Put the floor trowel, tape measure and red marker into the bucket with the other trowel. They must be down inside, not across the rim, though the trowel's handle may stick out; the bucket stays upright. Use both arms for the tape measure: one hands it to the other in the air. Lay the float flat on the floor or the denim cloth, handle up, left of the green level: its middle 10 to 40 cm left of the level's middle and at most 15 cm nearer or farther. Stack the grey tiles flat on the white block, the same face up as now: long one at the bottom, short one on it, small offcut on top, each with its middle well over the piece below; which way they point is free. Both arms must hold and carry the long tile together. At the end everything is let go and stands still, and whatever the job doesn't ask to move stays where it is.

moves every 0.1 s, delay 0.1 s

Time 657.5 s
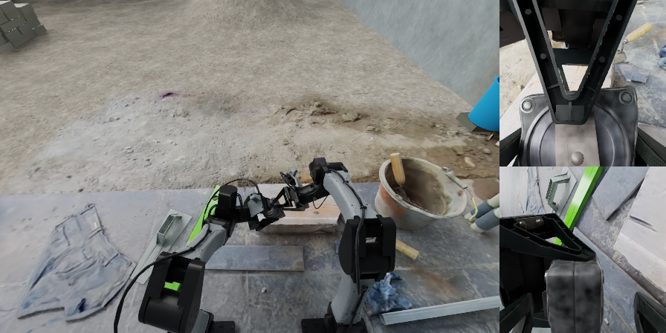C549 R521669350418556494553580528076 L520670348592528527523517404068

R494500491
R495500490
R497498490
R500497491
R501496491
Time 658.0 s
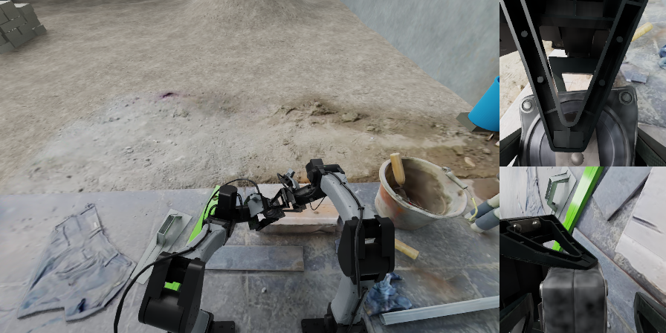C549 R519670350418556494553580527076 L520670348592528527523517404068

R501496491
R501496492
R500496494
R500498497499501500460
R500501498499501500460
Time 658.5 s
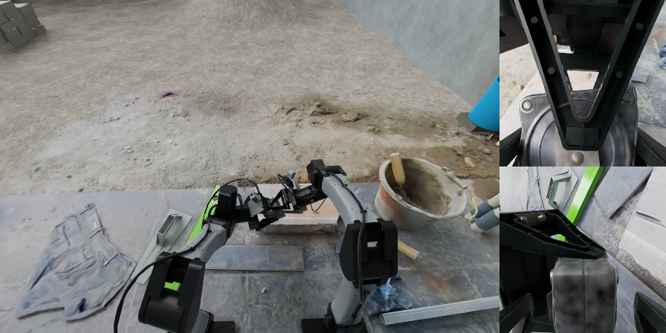C549 R519669348418556494553580527066 L520670348592528527523517404068

R500501499499500500460
R500499499499500501463
R500499499500500501464
R500499500500500501464
hold
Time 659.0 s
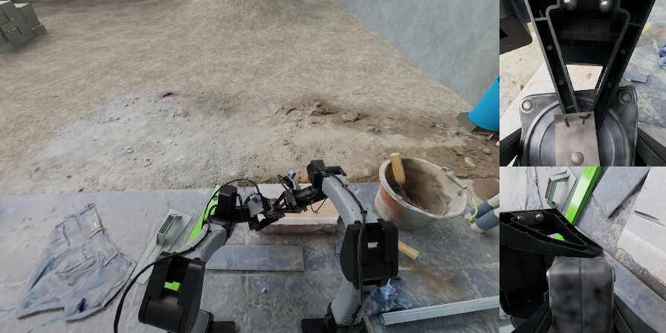C549 R519669348418557495554580527037 L520671348592528527523517404068

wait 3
L500500500500500500531
L500500500500500500531
L500500500500500500525
hold
hold
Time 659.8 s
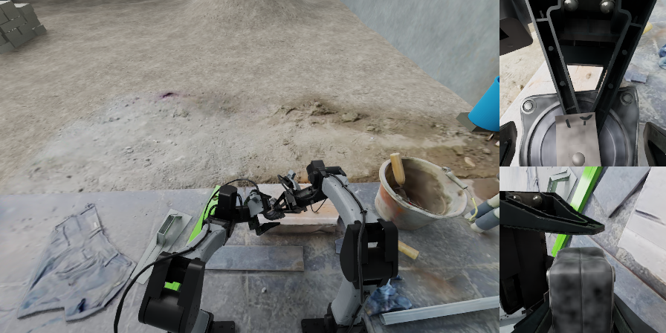C549 R519669348418556494553581526037 L520671348592528527523517404098

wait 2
L495497500501499500500
L489495500
R518494504502503495490 L485493497
R536490508504506490490 L481490496
R556483515508509484490 L481487493503500499500
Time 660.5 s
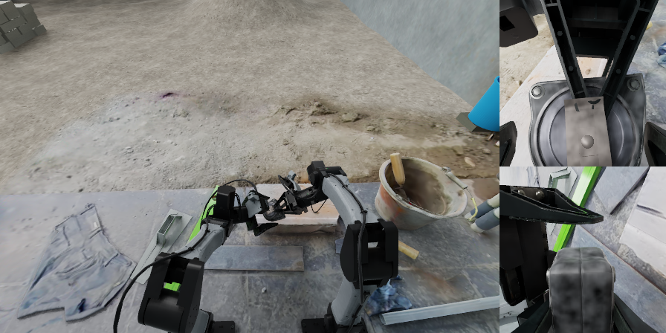C549 R522669346418558493555581522037 L516671347591530527524515404098

R569478521513510479490 L483488491503502499500
R573476520514510477490 L475490489502502500500
R575478517513509475490 L468491489502501502500
R576478515512509474490 L464491491505500505500
R577480515511509473490 L466491494508501508500
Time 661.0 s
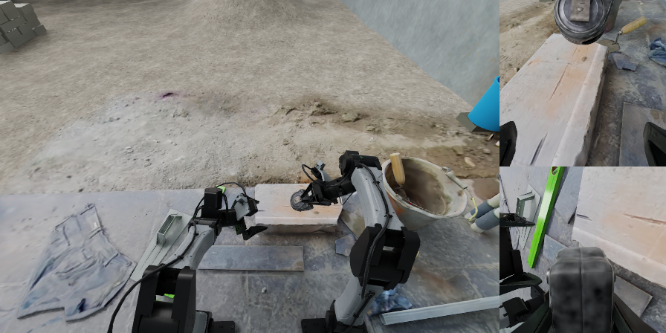C549 R546661353432572511573566519037 L507672343590534526525507403098

R578483515510509473490 L467490496510502511500
R579487514507509474490 L467491496510503513500
R581492514505510474490 L466494494510504516500
R583496514504511474490 L464497494510504519500
R583496512503511474490 L457502493508506523500
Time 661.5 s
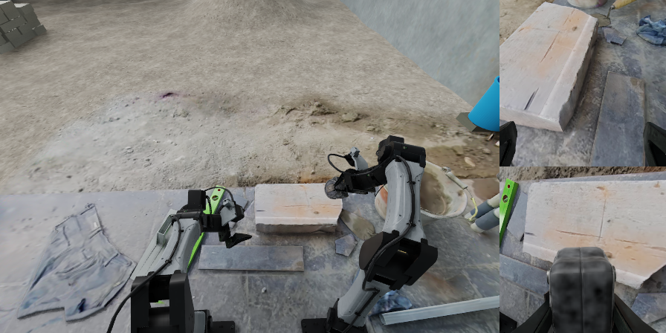C549 R578651358460586532592537514037 L492673335584549520523501403098

R584495510503512474490 L451506492505508527500
R584496509502512474490 L443511491502511530500
R586497509502513474490 L437516489499514533500
R587500508501514473490 L432518486496517534500
R588503507501514473490 L429518483494519534500
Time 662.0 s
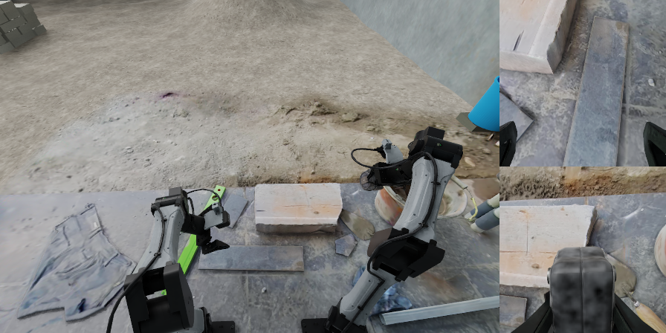C549 R604647362487590542599513503037 L475675328569572508514498401098

R584508505499514475490 L433516482493519531500
R580511503498514477490 L438513482492518528500
R576519502496514479490 L457509488495513520500
R574523501494515480490 L473505494497508513500
R572534498491516482490 L485502497499504507500
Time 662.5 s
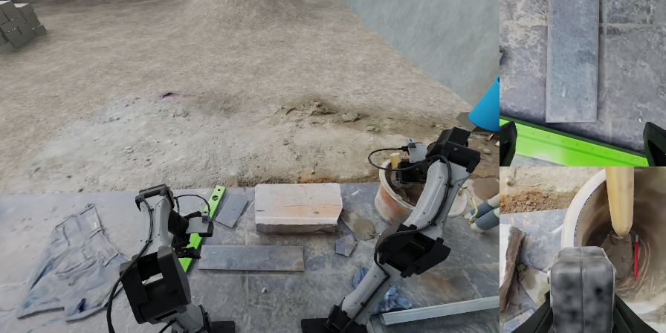C549 R634650367519586547598485487037 L455680321543590489497489401098

R573546497488517484490 L490500499499502504500
R570554495486517486490 L492499500499501503500
R566560492485518488490 L493499500
R560559491485518488490 L494499500
R555556489485519489490 L497499500
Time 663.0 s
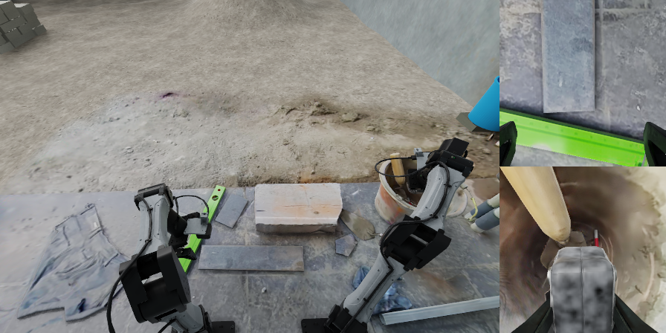C549 R656669369536587534593471476037 L453680321539591487495488401098

R545555485486521491490
R540553483487523492490
R532542481490524493490
R526537480491523494490
R523530481492522494490
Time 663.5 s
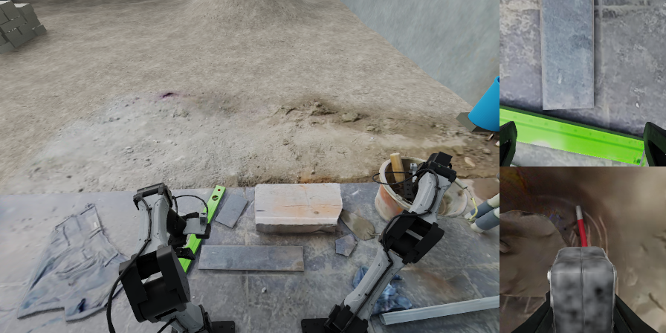C549 R664689367540590515588467466037 L452680321539591487495488401098

R520526482493520493490
R519520485494517492490
R517515487495513492490
R515514488495510493490
R512514488494508495490
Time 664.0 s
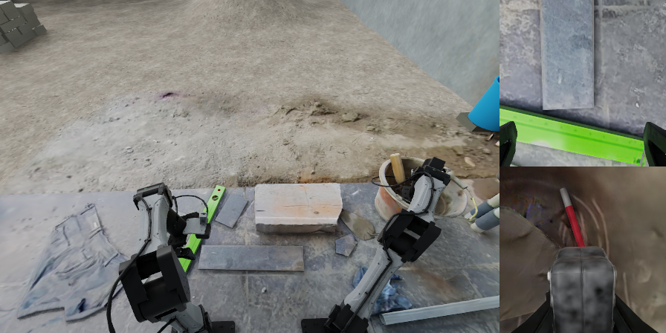C549 R666696364542590507582465455037 L452680321539591487495488401098

R512510488494507495490
R512508489495507495490
R512508489495507494490
R512508489495507494490
R511508490495506495490
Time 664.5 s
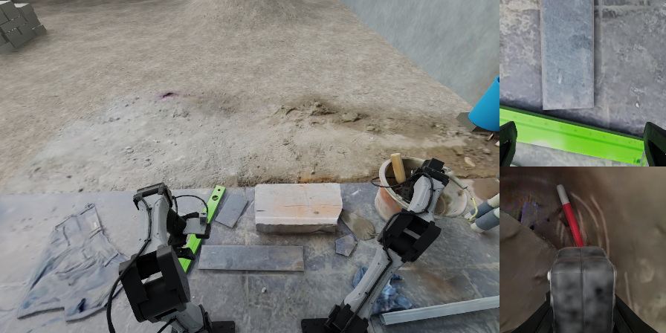C549 R667697364543590505581464453037 L452680321539591487495488401098

R509506491495504496490
R507504494497503497490
R505499497498501498490
R503494500
R502493502
